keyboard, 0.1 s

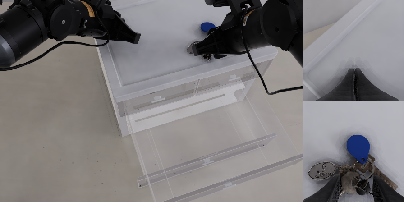R 137 443 380, -18 83 53, 93 -3 37, 38. L -69 455 439, 38 70 60, 85 0 -53, 0. Camera 697, 0 88 48, 100 0 0

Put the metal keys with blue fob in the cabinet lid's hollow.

R> a1 f5 w5 x38
